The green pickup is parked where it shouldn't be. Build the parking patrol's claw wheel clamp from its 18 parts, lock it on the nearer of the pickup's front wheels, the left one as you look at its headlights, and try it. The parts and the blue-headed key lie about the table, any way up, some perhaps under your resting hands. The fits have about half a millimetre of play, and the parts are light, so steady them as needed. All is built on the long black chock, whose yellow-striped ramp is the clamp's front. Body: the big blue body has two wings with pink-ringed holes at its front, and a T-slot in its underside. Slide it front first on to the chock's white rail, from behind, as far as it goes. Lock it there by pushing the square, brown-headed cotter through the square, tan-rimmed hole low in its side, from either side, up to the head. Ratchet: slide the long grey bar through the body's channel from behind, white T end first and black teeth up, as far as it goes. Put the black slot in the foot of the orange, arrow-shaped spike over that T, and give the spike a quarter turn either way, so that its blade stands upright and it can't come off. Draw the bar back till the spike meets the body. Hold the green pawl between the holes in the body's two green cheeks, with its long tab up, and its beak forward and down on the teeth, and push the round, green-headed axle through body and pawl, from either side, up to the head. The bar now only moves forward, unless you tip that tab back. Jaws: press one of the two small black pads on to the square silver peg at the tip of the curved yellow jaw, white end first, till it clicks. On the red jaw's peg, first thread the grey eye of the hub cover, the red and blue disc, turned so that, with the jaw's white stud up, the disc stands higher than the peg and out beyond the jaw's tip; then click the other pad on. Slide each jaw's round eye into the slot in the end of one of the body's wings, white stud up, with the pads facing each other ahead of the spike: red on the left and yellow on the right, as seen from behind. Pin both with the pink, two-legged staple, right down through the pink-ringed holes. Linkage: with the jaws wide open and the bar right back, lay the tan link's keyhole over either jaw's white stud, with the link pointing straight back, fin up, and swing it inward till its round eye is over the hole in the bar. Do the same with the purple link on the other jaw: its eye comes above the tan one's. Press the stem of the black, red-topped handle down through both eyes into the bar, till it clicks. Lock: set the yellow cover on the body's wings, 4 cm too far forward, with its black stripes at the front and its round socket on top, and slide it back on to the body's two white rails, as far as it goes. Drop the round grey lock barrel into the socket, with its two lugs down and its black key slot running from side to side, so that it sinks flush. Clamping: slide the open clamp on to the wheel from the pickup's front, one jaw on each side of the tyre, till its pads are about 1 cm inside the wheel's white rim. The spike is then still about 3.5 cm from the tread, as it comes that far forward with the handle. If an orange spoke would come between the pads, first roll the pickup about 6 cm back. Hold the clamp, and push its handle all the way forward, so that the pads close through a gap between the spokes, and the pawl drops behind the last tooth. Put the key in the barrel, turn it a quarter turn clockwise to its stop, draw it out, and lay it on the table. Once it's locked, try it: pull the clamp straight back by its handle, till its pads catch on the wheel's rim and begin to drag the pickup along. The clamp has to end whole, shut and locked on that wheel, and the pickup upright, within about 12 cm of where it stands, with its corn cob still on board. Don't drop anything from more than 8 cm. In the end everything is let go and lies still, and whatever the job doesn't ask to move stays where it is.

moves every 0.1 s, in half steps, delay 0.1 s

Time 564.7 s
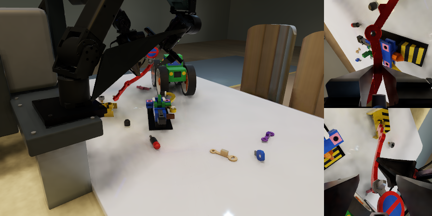C522 R488545475442573535426434515053 L476561483540565435501570571015

R491520480519462479495 L482494491472470521490
R489520478519462479500 L482494491472472521490
R489520478519462479500 L482494491474472523490
R489520478519462479500 L481492492474472523490
R489520478519462479495 L481494492473472524490
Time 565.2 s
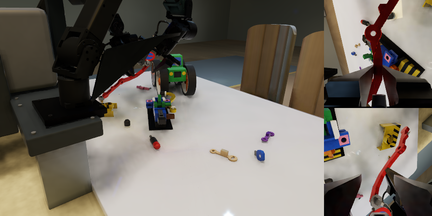C522 R485551470443577529418445483048 L470561481542560432472580553015

R489518478518462481495 L480496489473474524490
R489518478519462482495 L480496489473474524490
R489518476518460484500 L480498489473474524490
R490518477518460484500 L480502489474474523490
R489516476518460484500 L480504489474474523490
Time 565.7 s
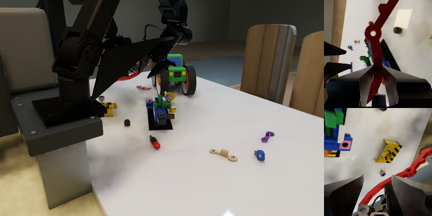C522 R482556465444580523422460452041 L464561478545554429447580527015

R489516476518460484500 L483516492476478520490
R489516476517460485500 L488528496479482516490
R489516473516460487500 L494522498488490508490
R487516472517460488500 L498506499495496503490
R487516472517460488500 L504496501
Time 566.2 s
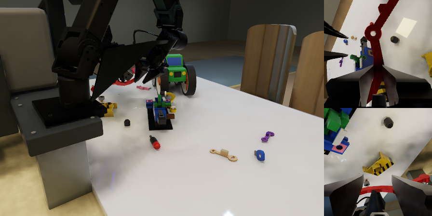C522 R479561459446583517438475426041 L461566476547550428434574508015

R489516473517458488500
R489516473516458490500
R489518473516458490500
R488522470516460490500
R488526470516460490500
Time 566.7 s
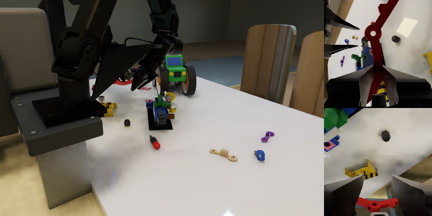C522 R476565452448585511463489408041 L461566476548550428434575508015

R489540473515460491500
R490554474513460493500
R489564481507474495500
R492558491503488497500
R493546497
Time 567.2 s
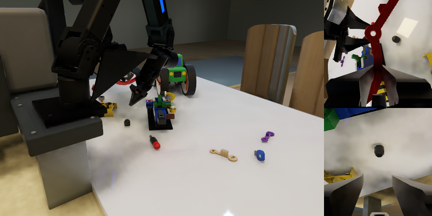C522 R474577448450586506488500401041 L461565476548549427434575508015

R494536495
R495528493
R492522494
R489518494
R489516494
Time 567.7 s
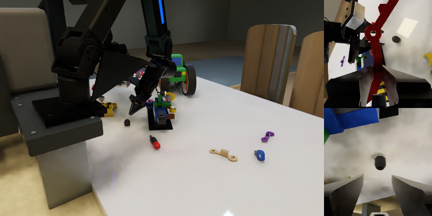C522 R473585448451587507489501401041 L461565476548549427434575508015

R491514492
R491514492
R489514494
R491512492
R493506492
